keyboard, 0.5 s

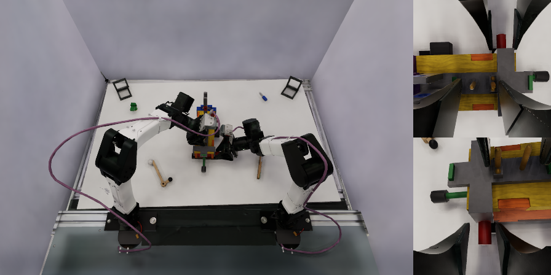R 43 907 463, -93 37 1, 5 8 100, 35. L -16 849 504, 75 66 -4, -6 2 -100, 51. Camera 961, -1 86 51, 100 1 0

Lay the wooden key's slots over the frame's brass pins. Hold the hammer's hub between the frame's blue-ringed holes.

R> d35 r26 s3 k2 e3 l2 L> a15 r23
